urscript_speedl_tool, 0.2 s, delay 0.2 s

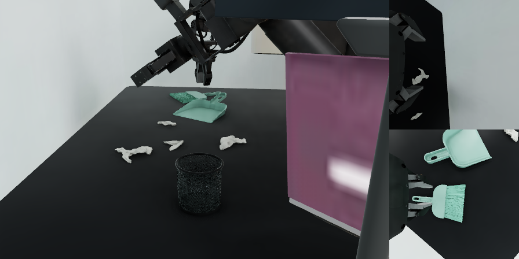R 34 332 1457, -1 100 -1, -51 1 86, 42. L -115 180 808, -78 58 22, 25 -2 97, 107. Camera 401, 0 34 94, 100 0 0

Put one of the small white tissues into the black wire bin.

speedl(in_tool([0.011, -0.001, -0.007, 0.04, 0.01, -0.02]), a=5) # right
rq_move(155) # right
speedl(in_tool([0.000, 0.000, 0.000, 0.00, 0.00, 0.00]), a=5) # left
rq_move(0) # left
